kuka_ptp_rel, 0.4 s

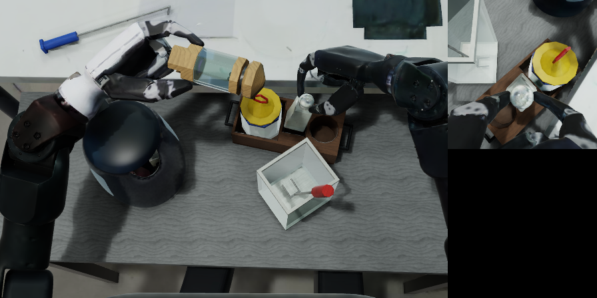R joints -43 -16 10 20 -29 -3 58, 493 -53 45, -32 48 -82, 81 58 2, 22, tips 0 100 167, -3 145 180, -10 98 117, -31 99 119, -48 100 120. L joints -32 25 -5 -3 -29 14 -32, 444 98 266, -31 -95 8, 91 -27 32, 41, tips -8 106 159, -6 171 167, 8 110 110, 33 113 109, 41 115 111. Camera 148 -3 849, 31 9 -95, 5 -100 -8

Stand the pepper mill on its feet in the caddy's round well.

R: PTP_REL {A1 0.01, A2 -0.39, A3 0.65, A4 -0.14, A5 0.52, A6 0.43, A7 -0.47}
R: GRIP(0.0)
L: PTP_REL {A1 3.82, A2 -1.22, A3 1.33, A4 -2.94, A5 -6.90, A6 1.29, A7 5.49}
L: GRIP(0.0)
